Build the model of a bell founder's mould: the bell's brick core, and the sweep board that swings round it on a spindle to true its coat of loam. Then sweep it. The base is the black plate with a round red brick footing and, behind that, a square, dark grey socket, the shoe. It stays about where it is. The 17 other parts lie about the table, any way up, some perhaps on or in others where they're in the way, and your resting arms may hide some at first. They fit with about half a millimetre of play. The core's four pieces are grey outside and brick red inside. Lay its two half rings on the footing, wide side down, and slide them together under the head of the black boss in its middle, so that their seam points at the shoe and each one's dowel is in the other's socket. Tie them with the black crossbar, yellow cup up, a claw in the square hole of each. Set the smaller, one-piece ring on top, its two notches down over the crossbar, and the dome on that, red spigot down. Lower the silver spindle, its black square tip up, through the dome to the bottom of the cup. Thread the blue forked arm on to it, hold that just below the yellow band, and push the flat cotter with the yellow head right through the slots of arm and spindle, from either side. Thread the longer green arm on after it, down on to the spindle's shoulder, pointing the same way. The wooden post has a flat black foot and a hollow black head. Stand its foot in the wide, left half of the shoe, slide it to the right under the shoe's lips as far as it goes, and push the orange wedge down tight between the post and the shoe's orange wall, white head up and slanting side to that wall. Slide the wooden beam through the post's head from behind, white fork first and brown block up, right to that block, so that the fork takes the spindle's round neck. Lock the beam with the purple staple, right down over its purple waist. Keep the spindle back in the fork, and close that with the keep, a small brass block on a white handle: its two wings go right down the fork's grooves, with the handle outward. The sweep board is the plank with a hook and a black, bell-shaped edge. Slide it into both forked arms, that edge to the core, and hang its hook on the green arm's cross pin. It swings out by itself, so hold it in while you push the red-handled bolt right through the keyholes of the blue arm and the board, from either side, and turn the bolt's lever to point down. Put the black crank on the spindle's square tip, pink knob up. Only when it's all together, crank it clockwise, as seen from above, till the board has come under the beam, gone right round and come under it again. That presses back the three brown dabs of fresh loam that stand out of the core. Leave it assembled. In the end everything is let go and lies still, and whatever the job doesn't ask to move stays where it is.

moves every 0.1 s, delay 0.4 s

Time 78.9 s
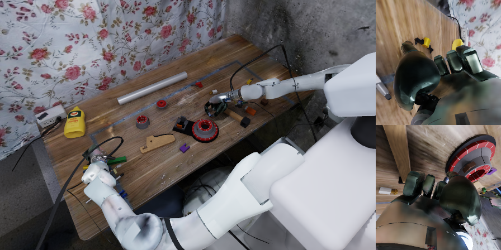C554 R529741440450572452561489421000e659662428 L388742365429570495495501600088e480654280

L492504502
L495501502
L497500501
L499500501500500500460
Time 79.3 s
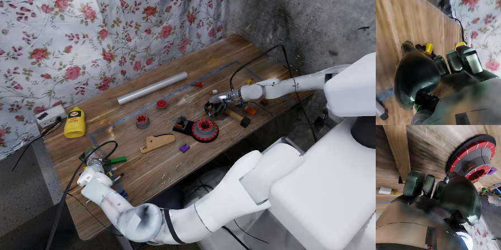C554 R529741440450572452561489421000e659662428 L384746365429570495494501600088e479657286

L500500500500500500460
L500500501500500500460
L500500501500500500460
L500500500500500500460
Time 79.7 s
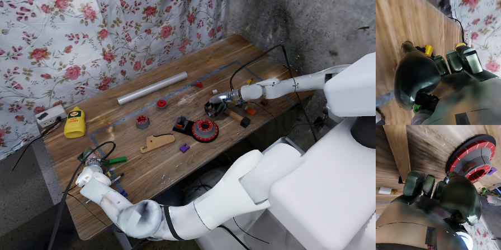C554 R529741440450572452561489421000e659662428 L383747365429570495494500600070e479658287

L500496500
L500492500
L500482500
L499474499
